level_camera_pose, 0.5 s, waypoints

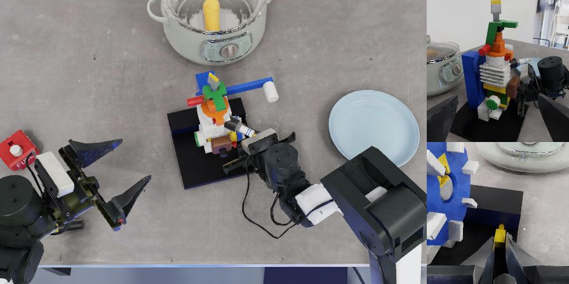R 65 858 412, -41 37 83, 90 0 44, 10. L -136 657 259, 78 13 62, 62 -1 -78, 80. Camera 878, 0 91 41, 100 0 0
R516715353459537583590500544010 L466664315578513562562499422080

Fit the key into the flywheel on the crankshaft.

R517714353459537583590500544000 L466664315578513561562499422080
